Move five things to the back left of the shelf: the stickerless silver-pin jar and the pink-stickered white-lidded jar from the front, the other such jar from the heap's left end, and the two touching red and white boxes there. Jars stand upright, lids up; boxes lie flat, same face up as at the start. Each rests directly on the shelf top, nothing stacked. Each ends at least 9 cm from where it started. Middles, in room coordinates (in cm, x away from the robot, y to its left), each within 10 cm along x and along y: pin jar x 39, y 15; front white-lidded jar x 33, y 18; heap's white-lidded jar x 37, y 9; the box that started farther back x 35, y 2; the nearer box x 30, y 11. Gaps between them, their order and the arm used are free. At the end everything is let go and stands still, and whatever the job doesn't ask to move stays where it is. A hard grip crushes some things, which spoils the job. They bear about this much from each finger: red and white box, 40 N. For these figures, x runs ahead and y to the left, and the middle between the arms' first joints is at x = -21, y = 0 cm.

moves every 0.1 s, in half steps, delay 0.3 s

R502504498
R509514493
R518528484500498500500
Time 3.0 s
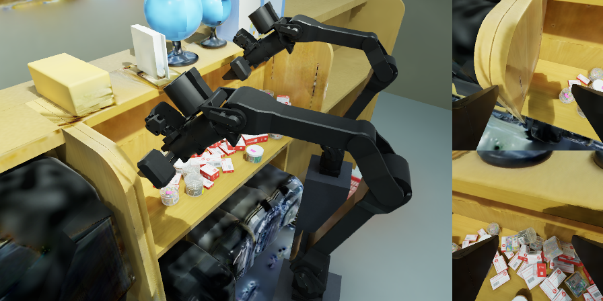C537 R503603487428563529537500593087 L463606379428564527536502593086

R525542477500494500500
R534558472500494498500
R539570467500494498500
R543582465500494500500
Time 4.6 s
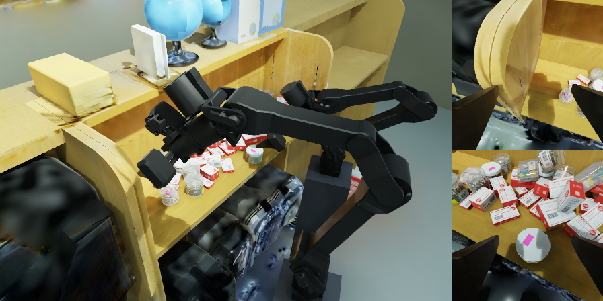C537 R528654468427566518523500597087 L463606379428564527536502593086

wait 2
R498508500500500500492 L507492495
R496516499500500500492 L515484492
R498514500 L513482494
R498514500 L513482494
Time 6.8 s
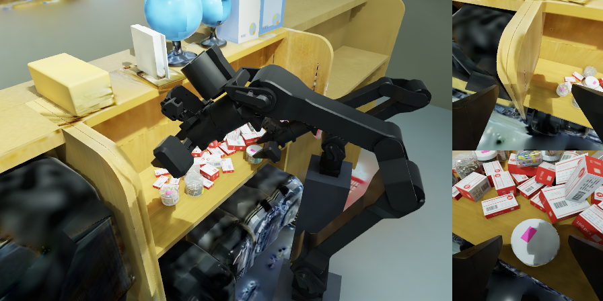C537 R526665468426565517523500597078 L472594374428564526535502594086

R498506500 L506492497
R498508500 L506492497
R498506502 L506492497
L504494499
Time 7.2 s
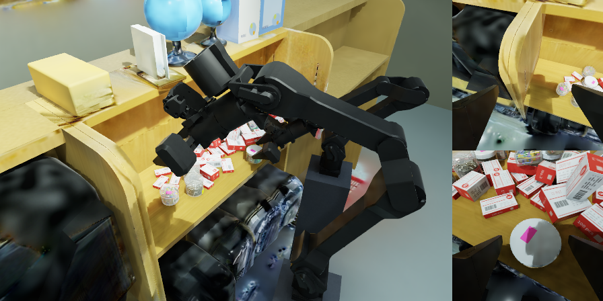C537 R525666469426565517523500597078 L473593373428564526535502594086

R498504500 L506494499
R500506500 L506492497
R500508500 L506490497
R498506500 L506492497
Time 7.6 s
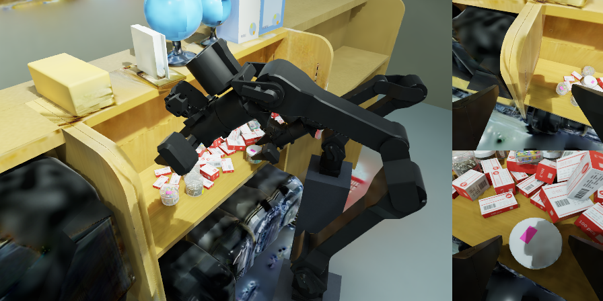C537 R525667469426565517523500597078 L474592372428564526535502594086

R498504500 L504494499
L502496498
hold
hold
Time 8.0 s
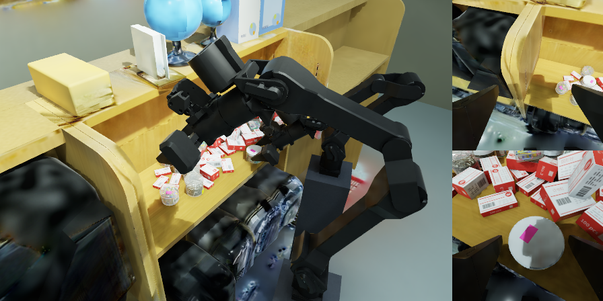C537 R524668469426565517523500597078 L475591372428564526535502594086

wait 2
R500500500500500500495
R500500500500500500495
R500500500500500500491
R500500500500500500491
R500500500500500500491
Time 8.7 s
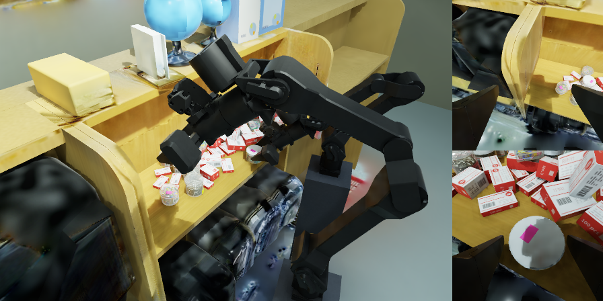C537 R524668469426565517523500597073 L476590372428564526535502593086

R500500500500500500491
R500500500500500500491
R500500500500500500491
R500500500500500500495
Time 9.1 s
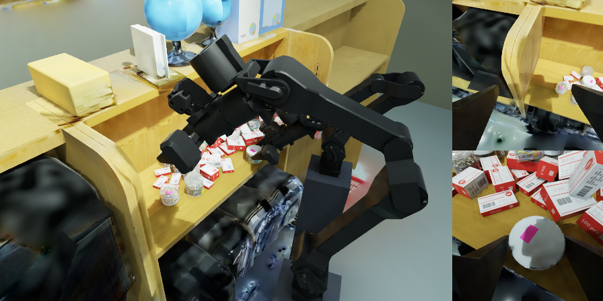C537 R524668469426565517523500597058 L476590372428564526535502593086

R500500500500500500495
R496488501500500500491
R494474503500500500495
R482458496500500502495
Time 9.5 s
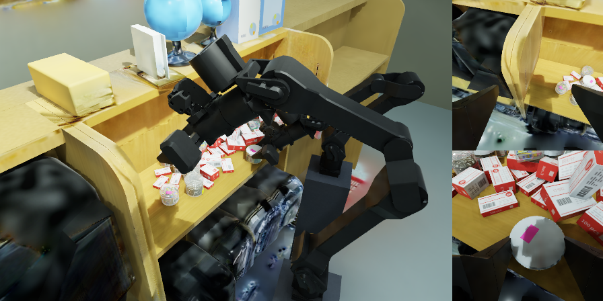C537 R524668469426565517523500597052 L476590372428564526536502593086

R474448486500500502495
R456442464500502502506
R446442451
R446450449
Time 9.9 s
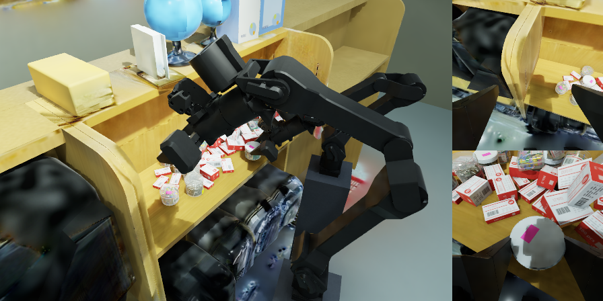C537 R523664468426565517522500597052 L476590372428564526536502593086

R453454458
R466466467500502500500
R473474474
R485488488
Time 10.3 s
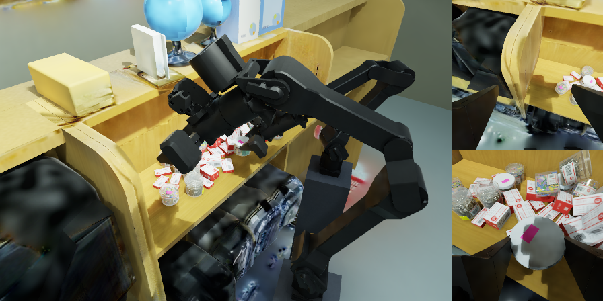C537 R512652459426565518523500597052 L476590372428564526536502593086

R495494495
hold
hold
hold
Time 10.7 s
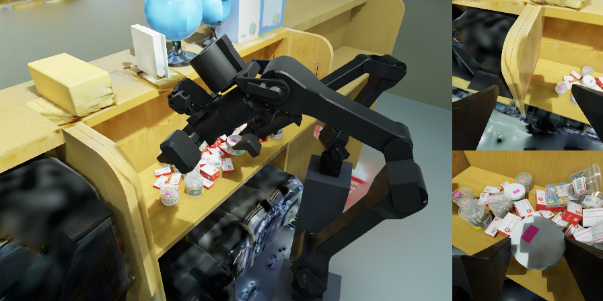C537 R508648454426565518524500597052 L476590372428564526536502593086

hold
R496496501
R486492496
R471482492
R457476486500498500500
R444470484
R430468479500496502500
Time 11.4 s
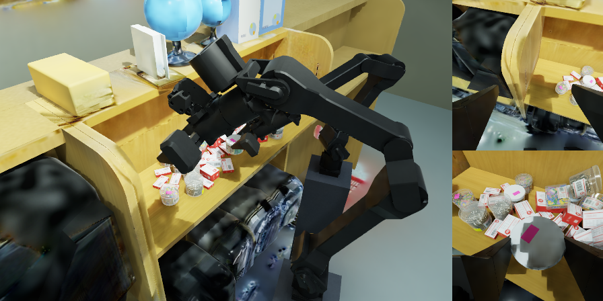C537 R506647454426565519524500597052 L476590372428564526536502593086

R417468475
R407470472500496500500
R398474466498494500500
R392482464500494502500
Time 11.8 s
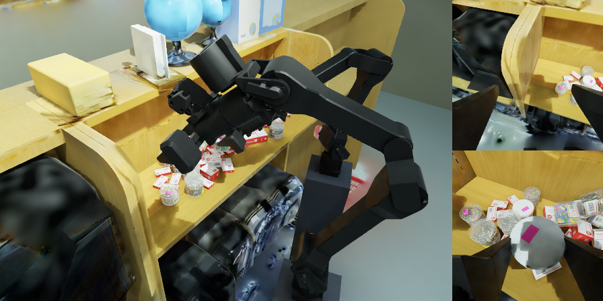C537 R494642451426565517523500597052 L476590372428564526536502593086

R388490459
R386500459500494502500
R386508459
R391522455500494500500
